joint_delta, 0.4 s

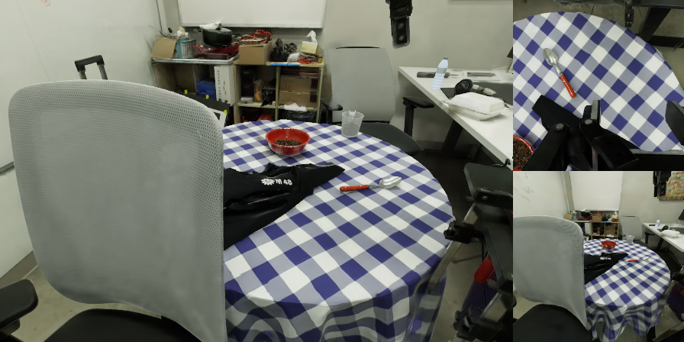R joints -5 -10 -2 -134 -12 109 -6, 399 -95 426, -28 -15 -95, -10 99 -13, 64. Camera 393 414 470, 38 -76 -53, -90 -44 0

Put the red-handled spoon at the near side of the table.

R448582450475560618665478
